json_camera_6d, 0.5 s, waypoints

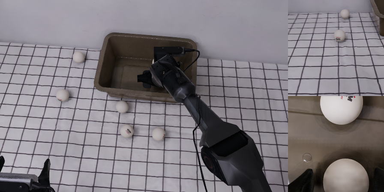R 51 -48 946, 0 11 99, 100 -2 1, 57. L -277 157 670, 4 -62 78, 100 7 0, 100. Camera 815, 0 -51 -86
{"right": {"position": [0.051, -0.048, 0.946], "rotation": [-0.017, -0.994, 0.108, 1.000, -0.017, 0.006], "gripper": 0.057}, "left": {"position": [-0.277, 0.157, 0.670], "rotation": [0.055, -0.778, -0.626, 0.998, 0.070, 0.000], "gripper": 0.100}}

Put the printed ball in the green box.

{"right": {"position": [0.047, -0.051, 0.946], "rotation": [-0.027, -0.996, 0.086, 1.000, -0.026, 0.015], "gripper": 0.057}, "left": {"position": [-0.277, 0.156, 0.670], "rotation": [0.054, -0.778, -0.626, 0.998, 0.070, 0.000], "gripper": 0.100}}
